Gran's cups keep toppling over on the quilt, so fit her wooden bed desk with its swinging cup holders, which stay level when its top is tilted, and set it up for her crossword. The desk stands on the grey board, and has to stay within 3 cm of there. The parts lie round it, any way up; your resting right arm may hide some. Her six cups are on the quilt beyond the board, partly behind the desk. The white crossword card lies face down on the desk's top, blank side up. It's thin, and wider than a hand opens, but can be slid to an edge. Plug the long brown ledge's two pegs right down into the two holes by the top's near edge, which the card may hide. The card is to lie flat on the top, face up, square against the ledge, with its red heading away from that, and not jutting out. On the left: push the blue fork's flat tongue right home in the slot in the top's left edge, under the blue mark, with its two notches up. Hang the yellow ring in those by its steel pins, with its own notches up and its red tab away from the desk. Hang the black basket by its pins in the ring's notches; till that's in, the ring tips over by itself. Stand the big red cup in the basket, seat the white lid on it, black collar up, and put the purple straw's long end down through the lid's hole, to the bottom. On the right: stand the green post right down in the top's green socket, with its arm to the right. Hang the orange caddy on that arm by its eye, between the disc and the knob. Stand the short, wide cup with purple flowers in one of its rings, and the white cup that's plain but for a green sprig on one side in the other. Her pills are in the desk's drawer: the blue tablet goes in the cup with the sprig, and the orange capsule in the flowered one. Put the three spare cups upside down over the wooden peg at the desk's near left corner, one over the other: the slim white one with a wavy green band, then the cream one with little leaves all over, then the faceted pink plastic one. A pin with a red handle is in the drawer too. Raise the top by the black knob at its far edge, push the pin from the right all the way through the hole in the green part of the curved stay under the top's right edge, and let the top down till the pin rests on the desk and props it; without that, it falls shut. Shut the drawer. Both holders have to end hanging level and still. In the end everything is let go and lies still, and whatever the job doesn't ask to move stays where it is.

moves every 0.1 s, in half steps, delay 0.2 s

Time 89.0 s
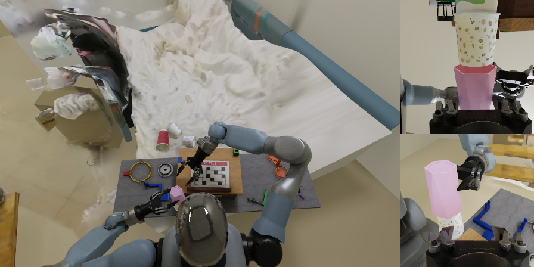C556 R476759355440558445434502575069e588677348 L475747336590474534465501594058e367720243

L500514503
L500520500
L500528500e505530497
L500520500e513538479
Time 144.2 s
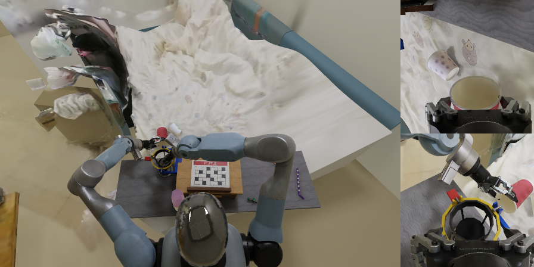C556 R453761391452582530552500585103e568659343 L441804440558566548431571488082e390698333

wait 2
R522488496 L500476494494494497500
R545478492499500504500 L498452490487488494500
R576470487496500507500 L502418483482482490500
R594472482495502506500 L504406477479480487500
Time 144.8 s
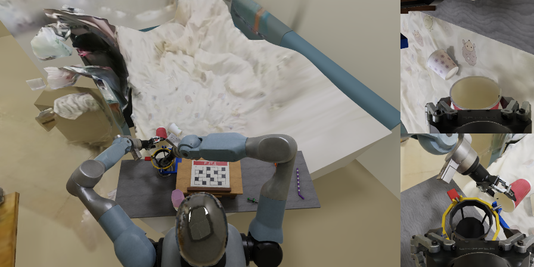C556 R456758391450581530552501585103e573658340 L439800439557567547433571481082e389694331

R605474479495506506500e593478433 L508394470476480484500
R608478473493506507500e591476423 L508392467473480482500
R613486472493508505460 L507390466473480482500e471468442
R615492474493512505460 L505392464473480482500e467480441
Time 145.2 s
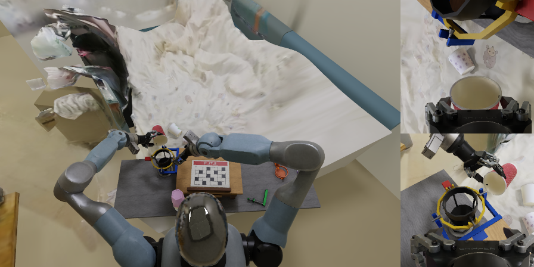C556 R476752387446580528554507584103e592657330 L440781434558569544446572457082e385685322

R612500468492512503460 L512388460473480476500
R613506467492514503460e577508411 L515390460473482476500
R610512467492516503460e566504406 L512396454473482476500
R613514470493518502471 L510402450470482476500e469510451
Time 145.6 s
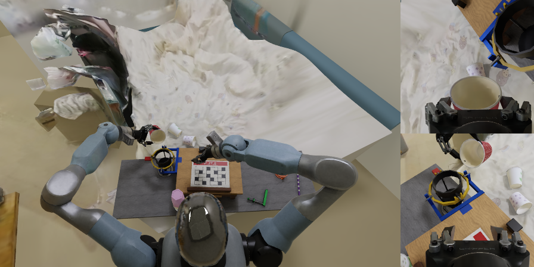C556 R498750382446579529561513578051e610659314 L441760425562568538465568435082e380680312

R612520468492518500486 L512406441466484472500e465524452
R607522467492518500500e557534409 L522402439467484465500
R604526467492518500500e546530407 L523416432460484464500
R607528470492520500500 L526426424452486460500
